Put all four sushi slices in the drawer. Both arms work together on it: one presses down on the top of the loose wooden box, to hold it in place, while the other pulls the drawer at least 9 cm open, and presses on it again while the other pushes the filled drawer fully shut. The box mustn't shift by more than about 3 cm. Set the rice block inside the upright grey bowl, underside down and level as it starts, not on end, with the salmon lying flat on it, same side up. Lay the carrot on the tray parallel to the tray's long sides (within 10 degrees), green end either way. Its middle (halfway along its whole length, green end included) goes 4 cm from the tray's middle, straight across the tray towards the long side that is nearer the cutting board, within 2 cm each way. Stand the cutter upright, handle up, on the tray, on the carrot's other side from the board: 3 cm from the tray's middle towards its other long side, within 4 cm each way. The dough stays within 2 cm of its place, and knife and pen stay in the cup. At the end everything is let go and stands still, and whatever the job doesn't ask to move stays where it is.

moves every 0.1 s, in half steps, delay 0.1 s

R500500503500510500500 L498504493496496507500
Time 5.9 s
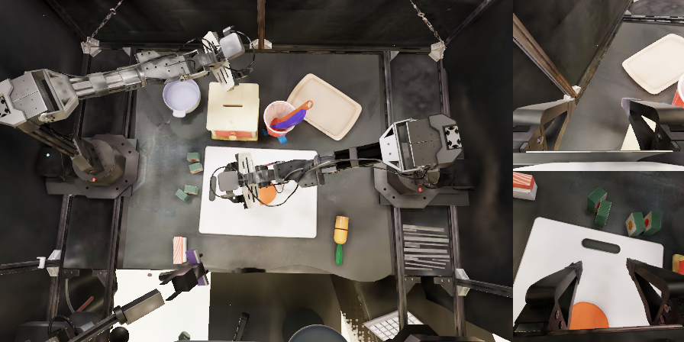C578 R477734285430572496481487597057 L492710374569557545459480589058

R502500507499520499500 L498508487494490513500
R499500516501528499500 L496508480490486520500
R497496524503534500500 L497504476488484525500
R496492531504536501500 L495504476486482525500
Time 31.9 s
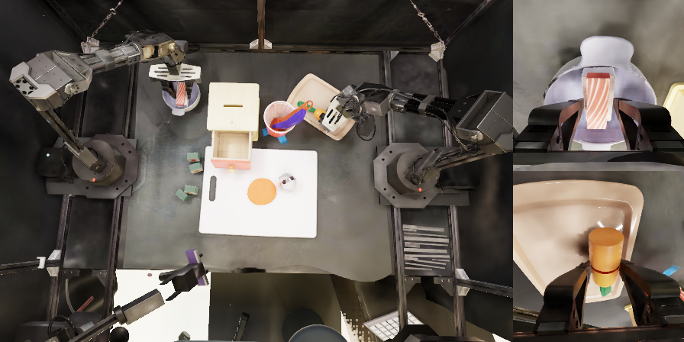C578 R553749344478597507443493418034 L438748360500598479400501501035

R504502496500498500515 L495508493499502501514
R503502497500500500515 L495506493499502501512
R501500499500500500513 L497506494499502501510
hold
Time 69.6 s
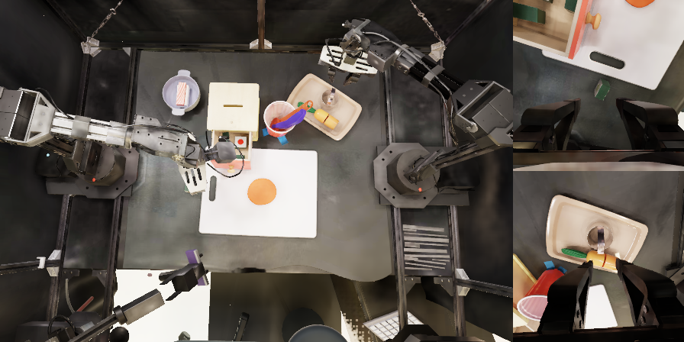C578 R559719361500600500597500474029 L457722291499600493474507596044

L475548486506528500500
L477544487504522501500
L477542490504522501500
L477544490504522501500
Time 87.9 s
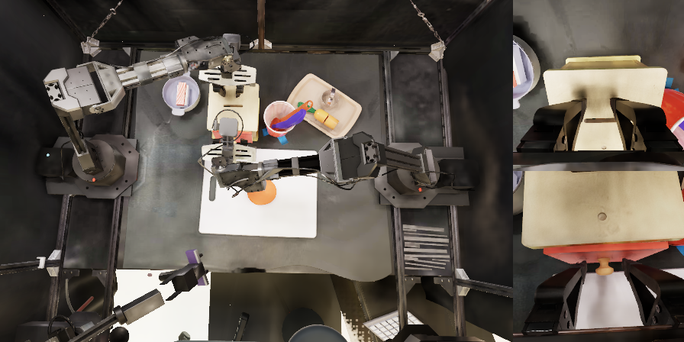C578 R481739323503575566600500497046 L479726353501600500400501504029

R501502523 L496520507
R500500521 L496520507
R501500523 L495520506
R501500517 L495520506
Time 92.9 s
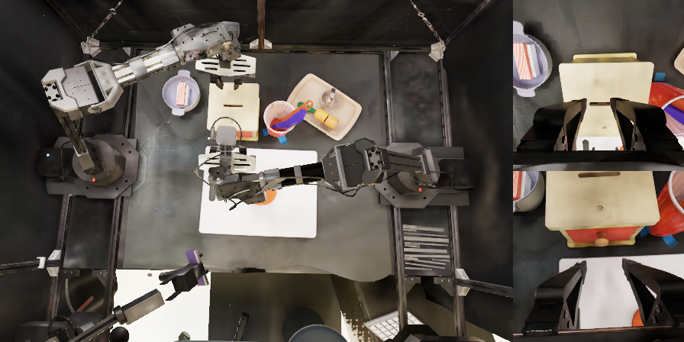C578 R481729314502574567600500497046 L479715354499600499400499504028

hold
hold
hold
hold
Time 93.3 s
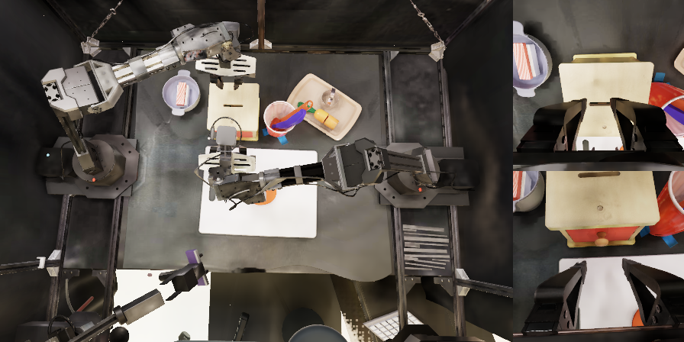C578 R481729314502574567600500497046 L479715354499600499400499504028

done
